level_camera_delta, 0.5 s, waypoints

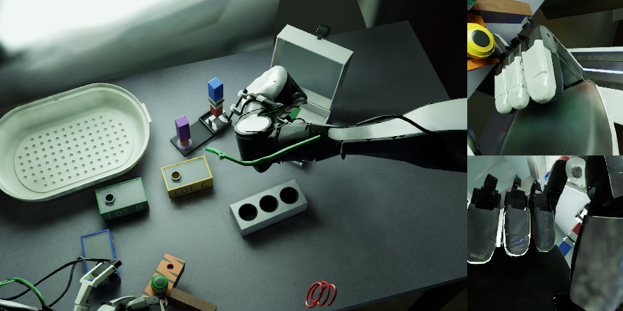R 101 922 583, 0 100 0, 1 0 -100, 22, tips 42 97 68, 45 49 72, 24 75 5, 38 73 -10, 51 70 -25. L -138 939 248, 8 94 34, 92 6 -38, 37, tips 34 -100 76, 37 -37 79, 22 -73 12, 37 -72 -1, 51 -71 -14. Camera 1008, 0 87 50, 100 0 0

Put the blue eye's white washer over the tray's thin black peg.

R539517539501516499482t500500500r500500500 L500500500500500500482t500500500r500500500
